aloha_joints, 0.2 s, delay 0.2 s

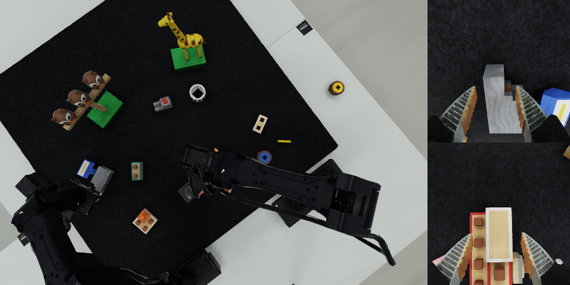R joints 41 104 70 -38 -26 -51, 251 40 106, -8 52 -85, 99 10 -4, 51. L joints 15 129 104 -65 2 -104, 423 365 55, 0 -2 -100, 88 47 -1, 41. Camera 294 -49 833, 5 -3 -100, -57 -82 0
[0.257, 2.249, 1.814, -1.129, 0.032, -1.820, 0.45, 0.716, 1.823, 1.218, -0.657, -0.461, -0.892, 0.57]

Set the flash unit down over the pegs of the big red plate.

[0.258, 2.249, 1.801, -1.119, 0.035, -1.820, 0.44, 0.716, 1.823, 1.218, -0.658, -0.461, -0.892, 0.57]
